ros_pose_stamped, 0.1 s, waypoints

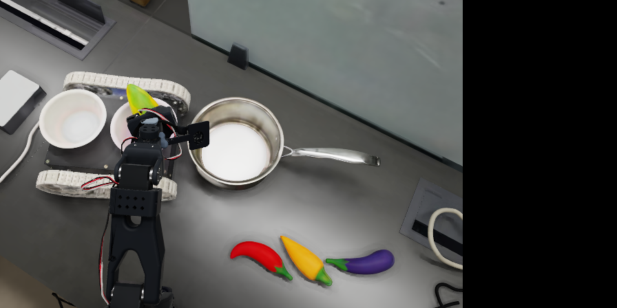R 274 176 150, 54 48 -69, -74 66 -13, 42. Camera 99 -63 667, 32 15 -93, 50 -87 3
pose: {position: {x: 0.2743, y: 0.1757, z: 0.1499}, orientation: {x: -0.401, y: 0.827, z: 0.106, w: 0.380}}
gripper: {position: 0.0422}

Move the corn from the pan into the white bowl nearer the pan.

pose: {position: {x: 0.2690, y: 0.1858, z: 0.1269}, orientation: {x: -0.390, y: 0.832, z: 0.115, w: 0.378}}
gripper: {position: 0.0000}
